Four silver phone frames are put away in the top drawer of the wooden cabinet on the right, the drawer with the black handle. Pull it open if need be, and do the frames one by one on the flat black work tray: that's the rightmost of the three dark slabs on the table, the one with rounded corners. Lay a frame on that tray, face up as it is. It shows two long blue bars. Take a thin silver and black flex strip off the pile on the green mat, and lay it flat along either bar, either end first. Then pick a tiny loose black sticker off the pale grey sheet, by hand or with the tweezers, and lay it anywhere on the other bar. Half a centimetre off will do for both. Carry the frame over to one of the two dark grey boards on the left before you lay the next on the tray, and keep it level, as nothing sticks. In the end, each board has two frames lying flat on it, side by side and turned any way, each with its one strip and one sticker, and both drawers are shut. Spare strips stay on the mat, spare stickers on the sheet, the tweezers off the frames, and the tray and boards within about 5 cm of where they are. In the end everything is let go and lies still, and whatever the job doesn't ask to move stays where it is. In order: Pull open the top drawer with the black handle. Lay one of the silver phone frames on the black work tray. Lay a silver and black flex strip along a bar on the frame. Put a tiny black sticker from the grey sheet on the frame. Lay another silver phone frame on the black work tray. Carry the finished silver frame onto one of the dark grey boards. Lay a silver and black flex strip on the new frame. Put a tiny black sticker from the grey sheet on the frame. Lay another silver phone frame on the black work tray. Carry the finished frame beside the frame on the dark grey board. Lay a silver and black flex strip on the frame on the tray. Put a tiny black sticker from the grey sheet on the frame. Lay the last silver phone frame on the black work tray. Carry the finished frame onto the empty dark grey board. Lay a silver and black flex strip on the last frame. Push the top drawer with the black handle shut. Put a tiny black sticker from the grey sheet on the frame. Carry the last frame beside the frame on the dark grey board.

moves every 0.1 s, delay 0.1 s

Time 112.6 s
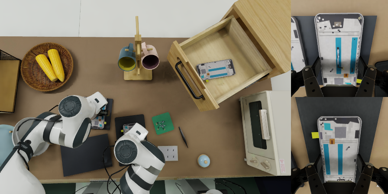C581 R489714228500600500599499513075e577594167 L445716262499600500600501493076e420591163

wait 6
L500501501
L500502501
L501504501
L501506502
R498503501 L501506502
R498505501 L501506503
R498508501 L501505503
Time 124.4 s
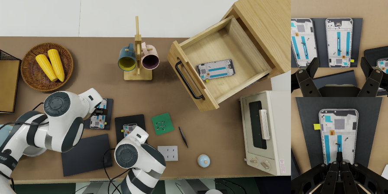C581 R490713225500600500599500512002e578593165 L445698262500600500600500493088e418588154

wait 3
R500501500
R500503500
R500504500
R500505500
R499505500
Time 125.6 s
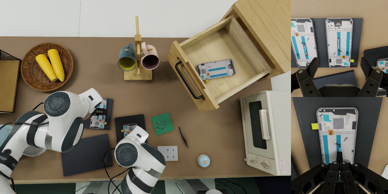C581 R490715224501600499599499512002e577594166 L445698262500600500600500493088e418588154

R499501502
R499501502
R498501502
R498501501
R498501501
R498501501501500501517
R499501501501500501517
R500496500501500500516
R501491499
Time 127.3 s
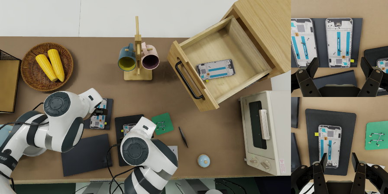C581 R499692236501600504597498524064e584589159 L445698262500600500600500493088e418588154

R550437525495472500518
R547438524495470500505
R544440523495468501500 L504500498500500500460
R542440522495467501500 L508500496500500500460
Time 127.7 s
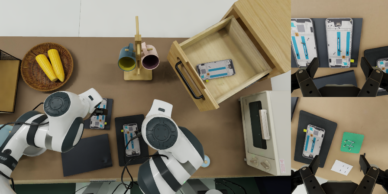C581 R515674249502600504587496548087e590586156 L445698262500600500600500493087e418588154

R541441522495466501500 L520501490500500500460
R540441522495465501500 L530502484500501500460
R539442523494465502500 L546503474500502500468
R539444525494465502500 L557503467500503500474
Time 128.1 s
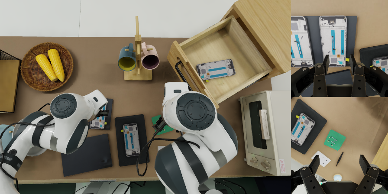C581 R529657259502600505567495574087e593586157 L451698260500600499600500493040e419588154

R541450530494465502500 L569503460501503500488
R542457535494465502500 L575503456501504500500
R545467541494465502500 L578503454501504500500
R547475546495465502500 L578503454501505500500
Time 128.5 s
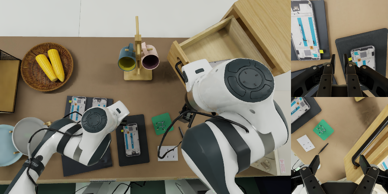C581 R544642270502600504540496592087e595587161 L472700249500600499599500489020e423587152

R550485550495467502500 L577503456501505500500
R552492553496468501500 L577504457501505500500
R555498555496470501500 L578506460501505500500
R556502557496471501500 L580507463501505500500
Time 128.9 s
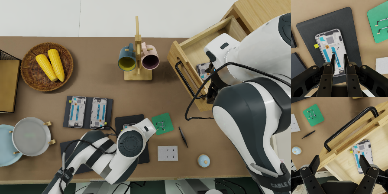C581 R561638285501600503510497599087e597592173 L497701233500600499599500484020e427588150

R552513554497476501500 L582507466501505500500
R548523552497479501500 L583508468501505500500
R535540539497486501500 L577514473501503501500
R525552528497490501500 L570520477500502501500
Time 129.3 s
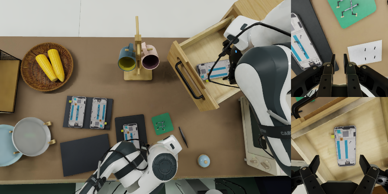C581 R578644302501600501489499599087e600601187 L520702219500600500598500479020e434590152

R512553516498493501500 L552529488
R504548508500495501500 L537535497
R499534500501496501500 L522531505
R498522495501496501500 L513525509
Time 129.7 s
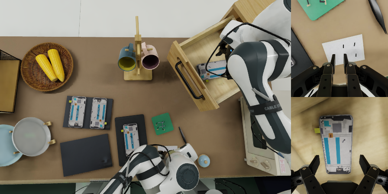C581 R584661309500600499486501599087e602606193 L535710211499600499598500478020e441594157

R499508492500496501500 L509513509
R500500491500496501500 L507504509
R501494491501497501500 L506499509
R500493492501497501500 L505498508
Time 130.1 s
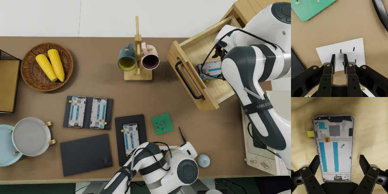C581 R583666310500600499485501599087e602606193 L536715212499600498598500478020e444596160

R500494491501497501500 L504499506
R500495491500497501500 L503501504
R500496492 L501502502
R499497494
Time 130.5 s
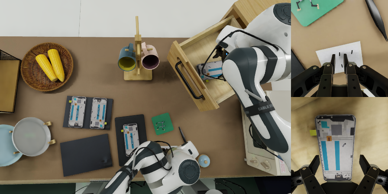C581 R584665309501600499484501599087e602605191 L537715214500600500597500478020e444596161

R498499497
R497501499
R497501501
R498501502
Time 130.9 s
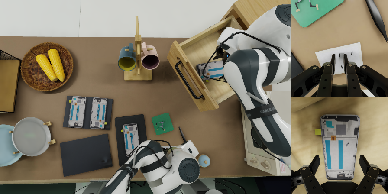C581 R584664307501600499482501598087e602603190 L537715214500600500598500478020e445597161

R499500502
R499500502
R499500502
R499500502
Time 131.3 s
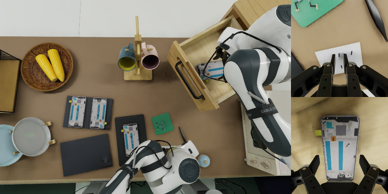C581 R583664307500600499483501598087e602603190 L537715214500600500597500478020e445597162

R500500502
R500500502
R500500502
R499500502 L499502499
R499500502 L499504499
R499500502 L499507499
R499500502 L499509499
R499500502 L499511499
L500511499
L501510500
L501509500
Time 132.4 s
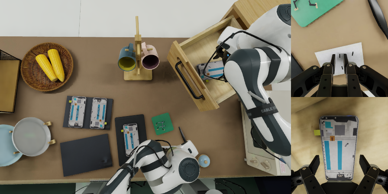C581 R583664308499600500483500598087e602603190 L537717214499600499597501478020e445597162

L501508500
L501508500
L501507500
L501506500
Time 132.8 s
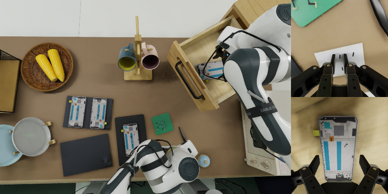C581 R583665308499600500483500598087e602604190 L537718214499600499597501478020e445598162

R501500498 L501505500
R501500498 L501505500
R501500498 L500505500
R501500498 L499504499
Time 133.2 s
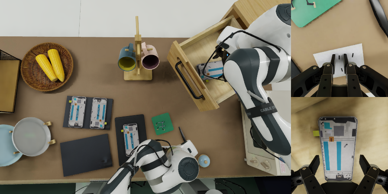C581 R583664308499600500482500598087e602604190 L537718214499600499597501478020e445598163

R501500498 L499502500501500500480
R501500498 L499501500501500500480
R501500498 L498501499501500500481
R501500498 L497502499
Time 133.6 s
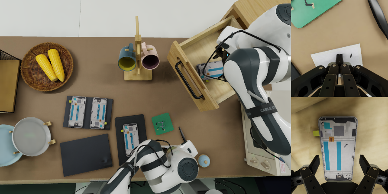C581 R583664308499600500482500598087e602604190 L538719214500600500597500478002e446598163

R501500498 L497497499
L497493499
L497480499
L496468499
L486463500500498501499
L476462500499496501499
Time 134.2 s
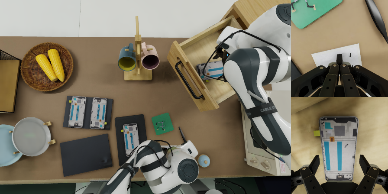C581 R583665308499600499483501598087e602604190 L538716215501600501597500478001e444597162

L459470501498493501499
L445479501497490501499
L428486501497486500499
L418488502497484500499
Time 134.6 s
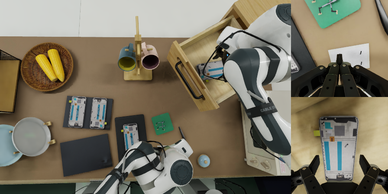C581 R583665308499600499483501598087e602604190 L528711217499600502599501485001e439593156

L414488502498483499499
L414488503499482498499
L422489501499485497499
L430490500499488496499
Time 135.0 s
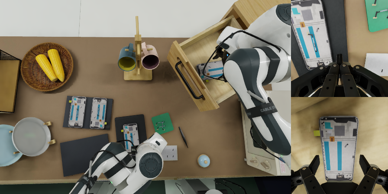C581 R583665308499600499483501598087e602604190 L502710221496600501600504503001e429588148

L448499498500493496499
L462508498500496496499
L480511496499499497499
L493512496499500497499
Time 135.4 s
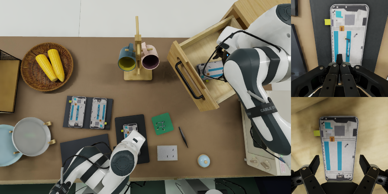C581 R583665308499600499483501598087e602604190 L484712222497600501599503513001e423585141

L501505498499501497499
L505500500499501497499
L506497501499501497499
L506496501499501497499
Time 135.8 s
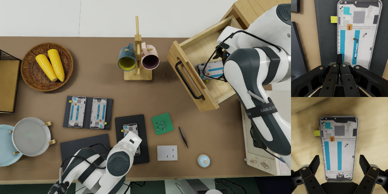C581 R583664308499600499483501598087e602604190 L482715220497600501599503513001e423585141

L506496501499501497499
L506496501499501497499
L505496501499501497499
L504496501
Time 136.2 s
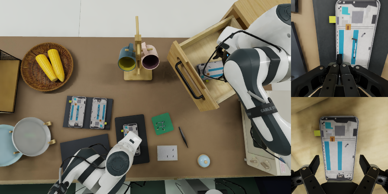C581 R583664308499600499483501598087e602604190 L483715220499600501599501513001e423585141

L503496501
L502496501
L502497501
L501498500
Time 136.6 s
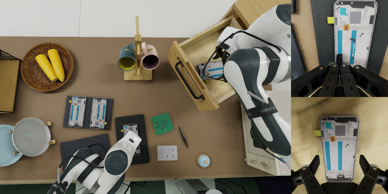C581 R583664308499600499483501598087e602603190 L483715221500600500599500513001e422585141

hold
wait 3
R500503501 L500501499
R500507502501500500500 L500502499
R500508502 L500503500
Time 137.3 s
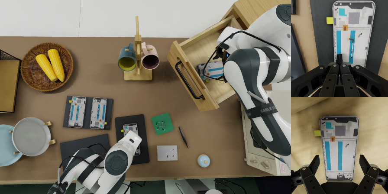C581 R583665307500600499483501598087e602603190 L484714221500600501599500512001e422585141

R500508504 L500504500
R500507505 L500505500
R500505505 L500505500
R500504505503500500500 L500505500
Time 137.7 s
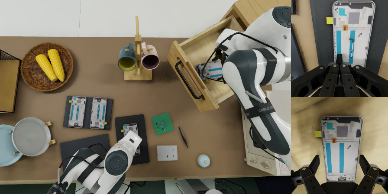C581 R583667307500600498482502598087e602603190 L484714221500600501599500512001e422585141

R500503505503500500500 L500505500
R500502505503500500500 L500505500
R500501505 L500505500
R500501506 L500504500
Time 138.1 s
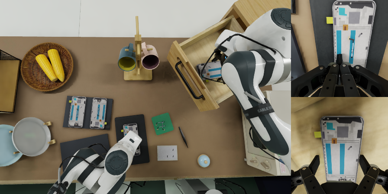C581 R583668306500600498482502598087e602603190 L484715221500600500599500512001e423585141

R499501506 L501503501
R499501506 L501501501
R500501505 L501500502
R500500503 L501500502500500500517
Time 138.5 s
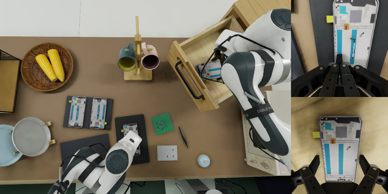C581 R583668307500600499482501598087e602603190 L483716220500600500599500512001e423586142

L501500502500500500517
L501497502500500500516
L501495502
L503493504500500500540
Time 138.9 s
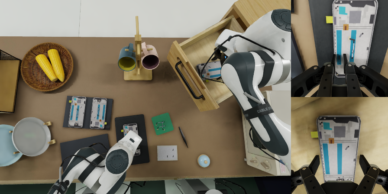C581 R583668308500600500482500598087e602603189 L484715221500600500599500512018e423586142

L505493506500500501540
L507495509500500501540
L509497511499500501540
L509500512499500502540
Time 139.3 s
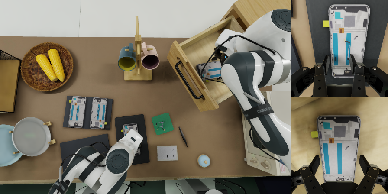C581 R583668308500600500482500598087e602603189 L486714223501600501599499512053e423586143

L510501513498500502528
L508502511498500503515
L505501509498500503500
L501501505499500503500
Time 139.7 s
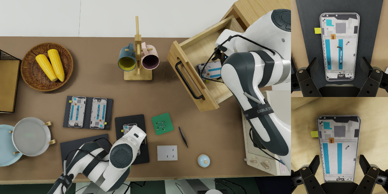C581 R583668308500600500482500598087e602603189 L490714227503600501599497512087e425587146

L498499502499500504500
L496498500499500504500
L495498499499500504500
L495498499499500504500
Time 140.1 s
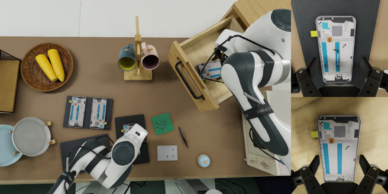C581 R583668308500600500482500598087e602603189 L491714228503600501599497512087e426587148

L494498499499500504500
L496498499499500503500
L497499499
hold
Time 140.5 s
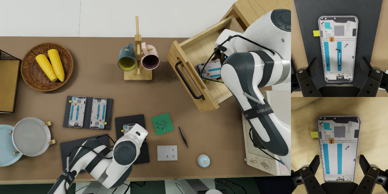C581 R583668308500600500482500598087e602603189 L490714228500600500599500512087e426587148

hold
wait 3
L501506501
L501511502
L501514502
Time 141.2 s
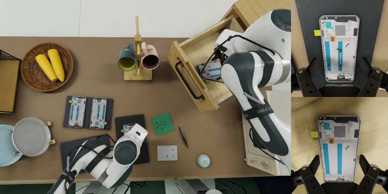C581 R583668308500600500483500598087e602603189 L489714227499600499599501512087e426587149

L502514503
R500501500500500500483 L503512504
R500501500500500500483 L504510505
R500501500500500500484 L504507504502500498500
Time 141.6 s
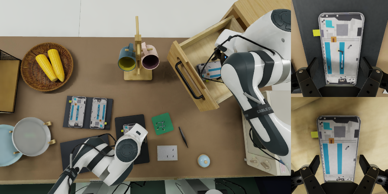C581 R583668308500600500483500598081e602603189 L489718227498600498599503512087e427588151

R500501500500500500495 L504506504503500498500
R500501500500500500495 L503505504503500498500
R500501500500500500495 L503504504503500498500
R500496500500500500485 L503503503503500498500
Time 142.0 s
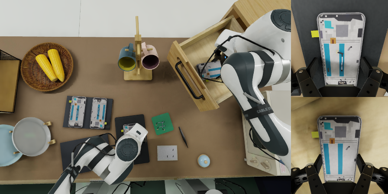C581 R583668308500600500482500598076e602603189 L489719227498600498599503512087e428588152

R500490500 L503503503502500498500
R502475500 L503502503502500498500
R503460500 L502502501
R505438499 L501502500501500498495
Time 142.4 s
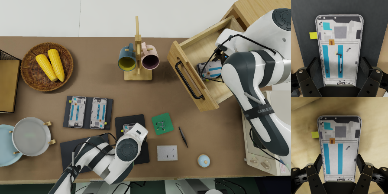C581 R583666308500600501483499598076e602603189 L489720228498600499599502512087e428588152

R507423498 L499502499501500499495
R500420495503499501490 L499501498500500499489
R493425494507499502490 L498500498500500500494
R476445482503502501490 L499499498500500500489
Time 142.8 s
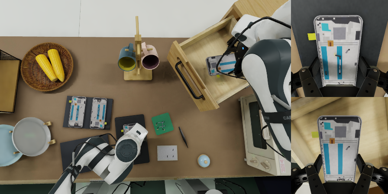C581 R585642307499600505484495599076e601602189 L490720228500600500599500512077e428588152

R463460468497506500490 L498499498500500500495
R446476454494512500490 L498500498500500500495
R436487447493516500490 L498500498
R432494442495521500490 L498496498500500500485
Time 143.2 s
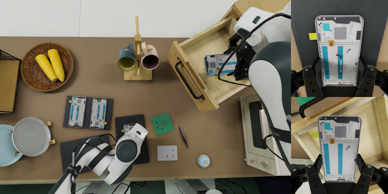C581 R574633299499600504492496600076e599600186 L490720228500600500599500512076e428588152

R433497437496524500490 L498492498
R436501435497527500490 L497480498
R438504436498530501490 L497468499
R441513440500531502490 L486459495
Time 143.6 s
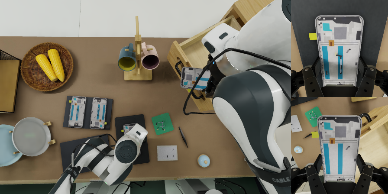C581 R553632284502600501516499599076e594595177 L490719228500600501599500512076e427588151

R443520443500533502490 L475454491
R447530446500533502490 L456463484498499500490
R449536448500534502490 L440473478
R453544452500534503490 L424484471498498499490
